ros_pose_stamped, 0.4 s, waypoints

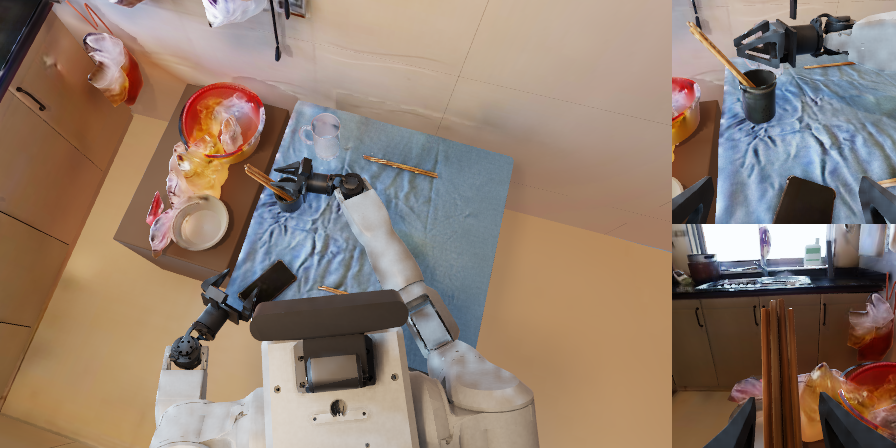R 620 119 168, 26 97 1, 97 -25 -3, 39. L 332 219 196, 78 -56 -28, -59 -81 0, 88. Camera 78 -6 1330, 32 -2 -95, -10 -99 -1
right_pose: {position: {x: 0.6202, y: 0.1191, z: 0.1685}, orientation: {x: -0.564, y: -0.422, z: -0.557, w: 0.441}}
right_gripper: {position: 0.0395}
left_pose: {position: {x: 0.3323, y: 0.2191, z: 0.1959}, orientation: {x: 0.760, y: -0.245, z: 0.572, w: 0.186}}
left_gripper: {position: 0.0882}

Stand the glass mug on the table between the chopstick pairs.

right_pose: {position: {x: 0.6066, y: 0.0428, z: 0.1818}, orientation: {x: -0.577, y: -0.410, z: -0.564, w: 0.426}}
right_gripper: {position: 0.0397}
left_pose: {position: {x: 0.3344, y: 0.2191, z: 0.1975}, orientation: {x: 0.762, y: -0.246, z: 0.570, w: 0.183}}
left_gripper: {position: 0.0900}
